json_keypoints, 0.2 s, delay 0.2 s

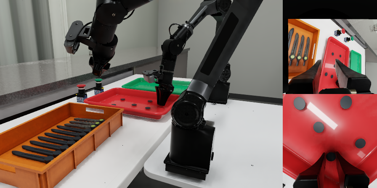R 190 -81 22, 12 11 -99, 63 -78 -1, 20. L 293 192 191, 54 -47 -70, 18 -75 63, 31. Camera -89 745 293, 39 -88 -27, -91 -41 0
{"right": {"points": [175.7, -94.4, 140.0, 177.4, -65.7, 21.8, 202.3, -96.5, 21.3]}, "left": {"points": [228.9, 247.4, 275.9, 297.8, 172.1, 207.7, 288.7, 210.9, 175.1]}}

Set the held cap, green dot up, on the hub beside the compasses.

{"right": {"points": [175.8, -114.4, 194.1, 179.9, -54.8, 88.6, 200.1, -81.8, 79.9]}, "left": {"points": [219.5, 218.1, 288.2, 273.9, 127.4, 225.8, 255.3, 157.8, 187.3]}}
